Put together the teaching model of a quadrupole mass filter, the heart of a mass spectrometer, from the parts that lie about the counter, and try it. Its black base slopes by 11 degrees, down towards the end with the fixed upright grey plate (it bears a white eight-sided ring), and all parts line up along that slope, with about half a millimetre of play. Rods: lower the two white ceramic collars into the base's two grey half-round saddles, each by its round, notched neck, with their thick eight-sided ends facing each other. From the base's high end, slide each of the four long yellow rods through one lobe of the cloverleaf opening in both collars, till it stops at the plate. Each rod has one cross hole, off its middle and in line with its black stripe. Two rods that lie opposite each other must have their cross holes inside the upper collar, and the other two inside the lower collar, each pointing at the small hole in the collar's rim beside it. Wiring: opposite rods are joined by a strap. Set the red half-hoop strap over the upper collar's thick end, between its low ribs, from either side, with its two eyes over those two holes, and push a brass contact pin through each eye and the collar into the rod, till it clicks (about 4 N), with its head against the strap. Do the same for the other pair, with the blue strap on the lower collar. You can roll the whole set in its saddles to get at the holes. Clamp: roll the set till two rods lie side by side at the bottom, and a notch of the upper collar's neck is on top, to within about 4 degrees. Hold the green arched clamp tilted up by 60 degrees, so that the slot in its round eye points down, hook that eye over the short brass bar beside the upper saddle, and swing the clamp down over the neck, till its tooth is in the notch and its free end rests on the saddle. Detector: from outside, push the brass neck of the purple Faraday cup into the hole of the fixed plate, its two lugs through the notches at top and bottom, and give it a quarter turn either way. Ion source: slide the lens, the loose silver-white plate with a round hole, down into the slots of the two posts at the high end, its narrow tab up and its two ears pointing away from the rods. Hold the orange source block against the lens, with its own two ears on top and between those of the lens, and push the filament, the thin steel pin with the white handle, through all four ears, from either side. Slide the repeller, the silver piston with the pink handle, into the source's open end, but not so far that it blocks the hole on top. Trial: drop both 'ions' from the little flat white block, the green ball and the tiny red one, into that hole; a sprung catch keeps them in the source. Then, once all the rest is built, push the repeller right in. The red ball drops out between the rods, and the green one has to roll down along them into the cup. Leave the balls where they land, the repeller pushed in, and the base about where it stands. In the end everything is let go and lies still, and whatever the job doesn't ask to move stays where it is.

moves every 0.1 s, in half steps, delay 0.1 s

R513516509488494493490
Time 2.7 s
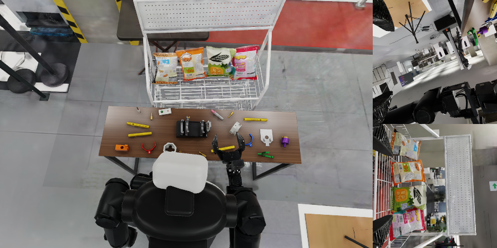C570 R547768343489496599599502511100e553757194 L516816272598495480488408462100e431770221

R523534519476488487490
R533524523475486482491e609500522
R530518521475484482495e623496531
R525514518474482480500
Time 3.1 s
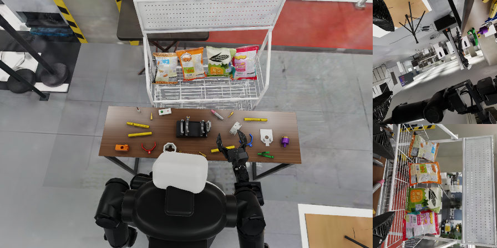C570 R552777346481515597598497520090e565758197 L516816272598495480488408462100e431770221

R523514519473484482500
R524510521473484482500
R524508521475484482500
R524508521477484481500
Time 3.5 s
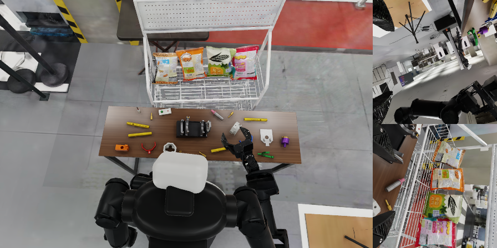C570 R556782349473539588594490533089e583758208 L516816272598495480488408462100e431770221

R521512519475484482500
R523512519473484482500
R523514519473486482500
R526518520473486482500
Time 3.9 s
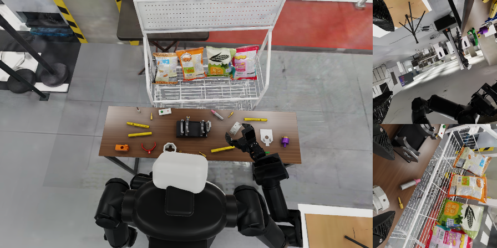C570 R561786352470559575588487546089e597757225 L516816272598495480488408462100e431770221

R521520517471484483500
R523522519471484483500
R521524519471484483500
R523528517471486483500
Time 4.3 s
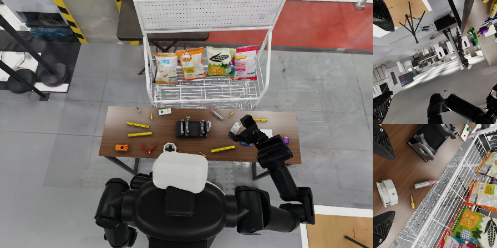C570 R565791355471577557580487559089e608749246 L516816272598495480488408462100e431770221

R520530515471486483500
R520534514471484483500e524426595
R522536515470484481500e513428594
R522538515470486481500
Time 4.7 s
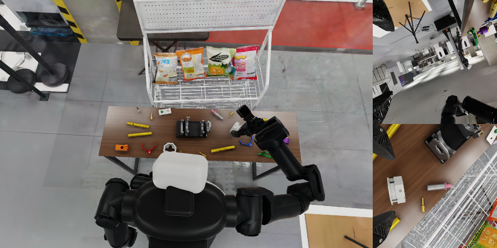C570 R568797357475590536571492570089e614737265 L516816272598495480488408462100e431770221

R516538513473488482500
R511528510481492488500
R506522507488494493500
R503520505492496494500
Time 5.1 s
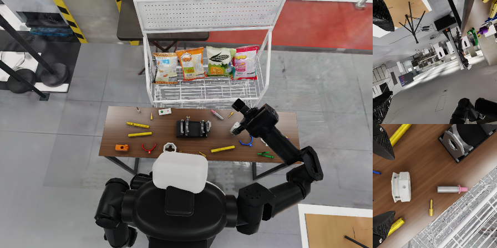C570 R570804359482597519565497576089e612730279 L516816272598495480488408462100e431770221

R500520502493496496500
R500518502495498497500
R503516503495498497500
R500516502495498497500e492488518
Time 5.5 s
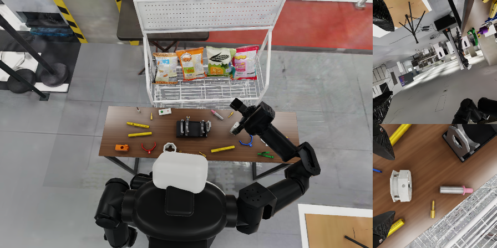C570 R571807360485598514563499578089e610729283 L516816272598495480488408462100e431770221

R501514504495498497500
R503510503495498497500
R501506504
hold
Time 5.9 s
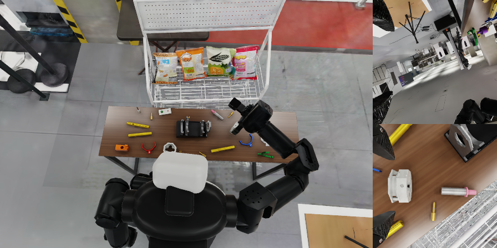C570 R571810360486598510562500579089e609727285 L516816272598495480488408462100e431770221

hold
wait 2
R496518501
R494532501502500500500
R494534500
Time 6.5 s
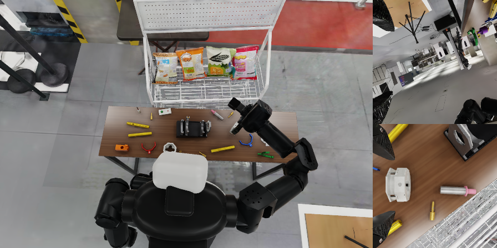C570 R570812361486598511562500579089e608728286 L516816272598495480488408462100e431770221

R496528501
R499522502
R500520500
R500518500
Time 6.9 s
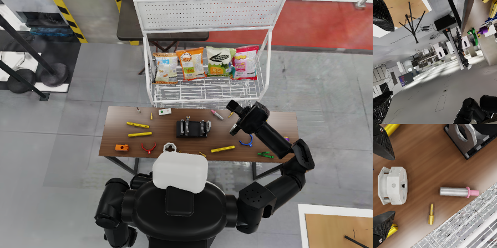C570 R569817361486598511562500579089e607731286 L516816272598495480488408462100e431770221

R498512500
R500512500
R500516500
R500518498
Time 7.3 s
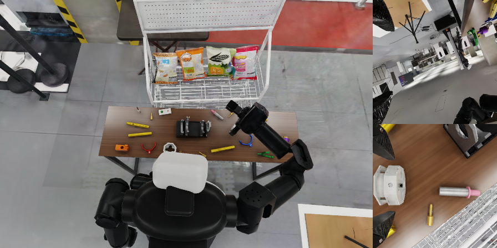C570 R569819361486598511562500579089e606732286 L516816272598495480488408462100e431770221

R500512498500500498460e499496504
R500504500500500498460e500492506
R502500501500500500460
R504500501500500500460
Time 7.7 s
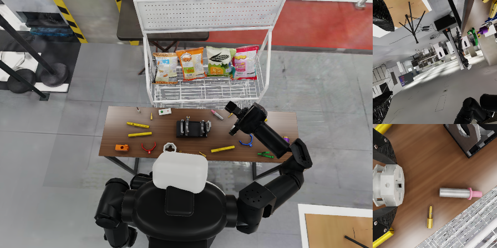C570 R568821361487599511562499579072e605732287 L516816272598495480488408462100e431770221

R503500497500500500460
R501500498500500500460
hold
hold
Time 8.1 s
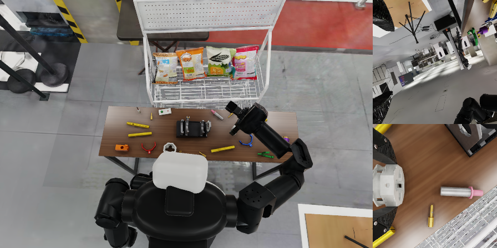C570 R569821361487599511562499579072e606731287 L516816272598495480488408462100e431770221

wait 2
R498470499
R496440499502496501490
R483406506507488502490
R470392505509482502490
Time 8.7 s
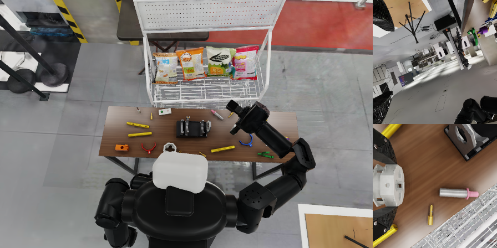C570 R568814361486598511560499580072e607728287 L516816272598495480488408462100e431770221

R450392505513476503490
R439398503513474503490
R423408499513472503490
R414416503516470504490
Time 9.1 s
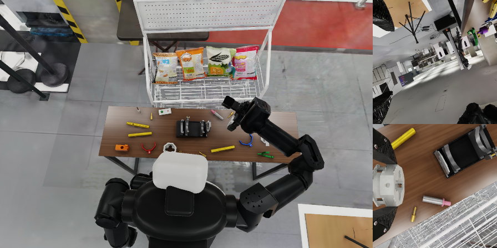C570 R558793361481597516547494588072e610720287 L516816272598495480488408462100e431770221

R415442499514474505490
R426462500511478503490
R430472499509480502490
R452480500506486500490
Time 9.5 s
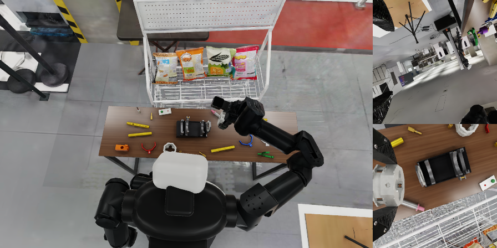C570 R542782361475595520531488594072e608718291 L516816272598495480488408462100e431770221

R450498498504486501490
R440512501507484502490
R425518498509482504490
R453516495504488501490
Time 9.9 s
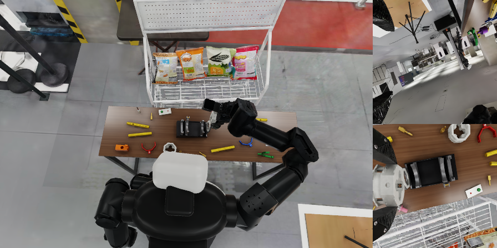C570 R531782362472593523521483596072e605719294 L516816272598495480488408462100e431770221

R466534494502488501490e493508506
R469552502507488502490
R471560499504488501490
R478548495502490500490
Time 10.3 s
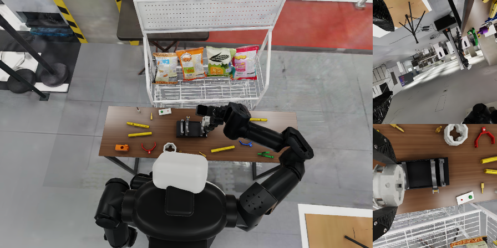C570 R521791361468592524511479597072e603722295 L516816272598495480488408462100e431770221

R489540499502494500490
R497536503502496501490
R500534500
R502528501500498500490
